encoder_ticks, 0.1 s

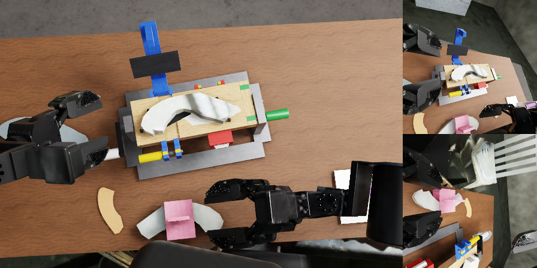R joints -67 -74 107 -142 -38 14 15, 195 -18 326, -3 82 -57, 100 3 0, 49. L joints 60 87 60 -152 37 38 -30, 356 158 456, 40 -55 -74, -90 -7 -43, 49. Camera 163 0 1266, 20 -1 -98, -6 -100 0
1291,1203,3270,436,1610,2207,2218,49,2730,3041,2731,321,2472,2478,1703,49

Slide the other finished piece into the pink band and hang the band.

1295,1231,3269,447,1607,2214,2206,34,2730,3041,2731,321,2472,2478,1703,50
